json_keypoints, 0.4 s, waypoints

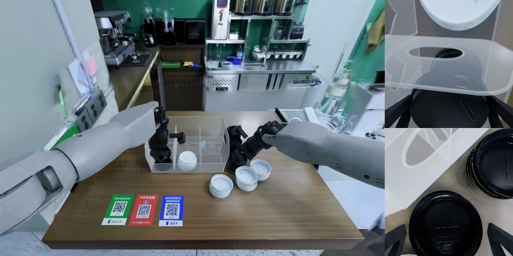R 748 -142 63, 34 37 -86, 71 -70 -2, 89. L 761 190 75, 13 0 -99, -99 -2 -13, 80. Base. Camera 155 60 635, 81 0 -58, 0 -100 0
{"right": {"points": [706.9, -187.3, 166.6, 709.2, -104.1, 64.4, 786.7, -180.7, 62.0]}, "left": {"points": [745.5, 190.2, 193.7, 711.2, 189.3, 68.3, 810.4, 191.1, 81.1]}, "base": [0.0, 0.0, 0.000]}

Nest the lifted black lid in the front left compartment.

{"right": {"points": [707.5, -186.3, 164.1, 709.5, -102.9, 61.9, 787.7, -180.2, 59.5]}, "left": {"points": [745.5, 190.0, 188.3, 713.9, 189.1, 63.1, 808.1, 190.8, 75.4]}}
